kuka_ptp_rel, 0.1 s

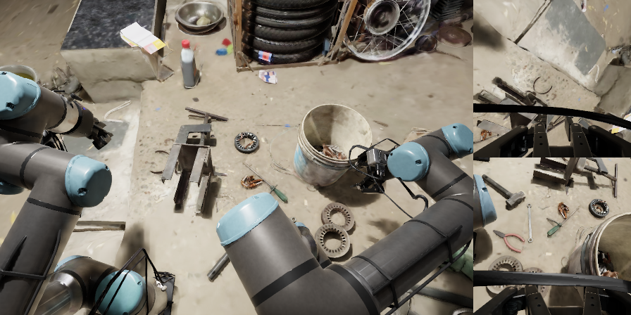R joints 29 -115 119 -82 -69 29, 322 -399 267, 22 34 -92, 98 -9 20, 55. L joints 73 -126 111 -103 -82 38, 377 342 437, 49 -1 -87, 70 60 39, 30. Camera -88 -15 989, 56 -1 -83, -1 -100 1

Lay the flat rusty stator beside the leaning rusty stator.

R: PTP_REL {A1 -3.58, A2 -1.72, A3 3.62, A4 -0.84, A5 -0.25, A6 -3.43}
R: GRIP(55.5)
L: GRIP(29.5)
